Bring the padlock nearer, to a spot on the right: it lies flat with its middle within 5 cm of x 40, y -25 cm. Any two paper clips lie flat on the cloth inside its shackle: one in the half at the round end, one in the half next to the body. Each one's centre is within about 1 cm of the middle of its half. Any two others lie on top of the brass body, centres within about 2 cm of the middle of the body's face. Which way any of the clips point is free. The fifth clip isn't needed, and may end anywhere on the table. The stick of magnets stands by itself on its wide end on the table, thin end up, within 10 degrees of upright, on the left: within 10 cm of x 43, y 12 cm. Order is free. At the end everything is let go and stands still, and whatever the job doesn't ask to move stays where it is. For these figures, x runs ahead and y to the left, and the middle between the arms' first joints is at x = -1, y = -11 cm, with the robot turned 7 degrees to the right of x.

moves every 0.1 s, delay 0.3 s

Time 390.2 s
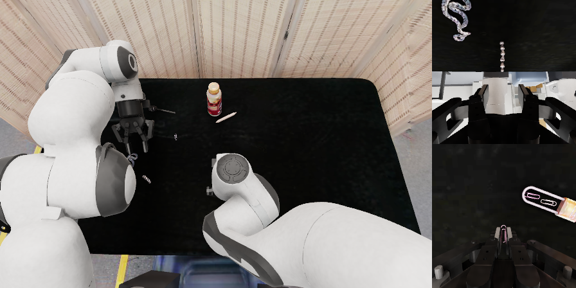C567 R509702288498600501600502500007e556557221 L435681319512552415599496512042e440595272

R543498505498512498493
R535500503499512499493
R528501501499512499493
R519501499499509499493
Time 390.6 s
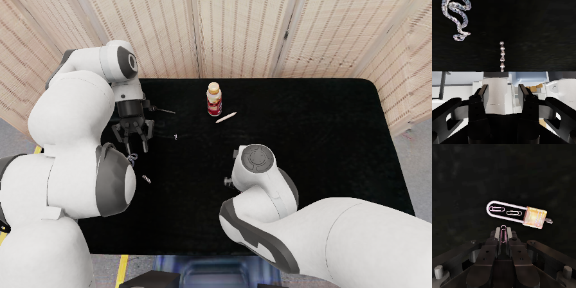C567 R523702294499600501599501486007e559557221 L435681319512552415599496512042e440595272

R514503498499511500493
R510505498499512500493
R509506499499513500493
R507506499500509500493
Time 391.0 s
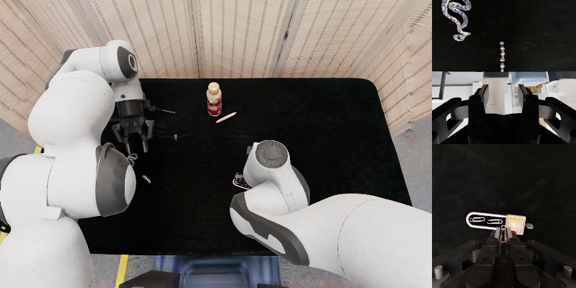C567 R531703295500600500597500476007e560557222 L435681319512552415599496512042e440595272

R505506500500506500493
R503505500
R502504500
R502503500
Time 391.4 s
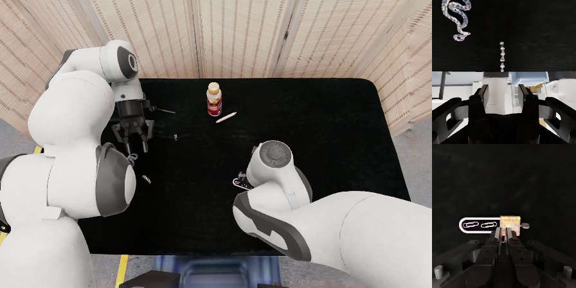C567 R533705295499600500594501467007e561558223 L435681319512552415599496512042e440595272

R502502501
R502501501
R502501501
R502500501
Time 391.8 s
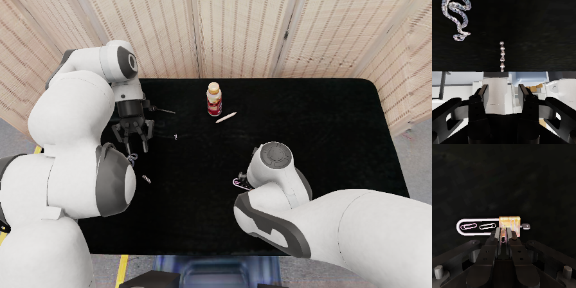C567 R533707295499600499594501465007e561559225 L435681319512552415599496512042e440595272

R502500501
R503499501
R503499501
R503498501
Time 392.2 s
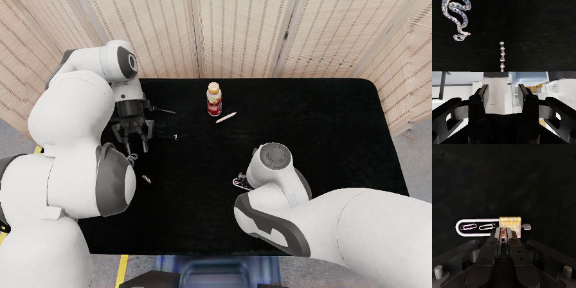C567 R533708295499600499594501465007e561559225 L435681319512552415599496512042e440595272

R503498501
R503498501
R503498501
R503498501
R502497501
R501497501
R501497500
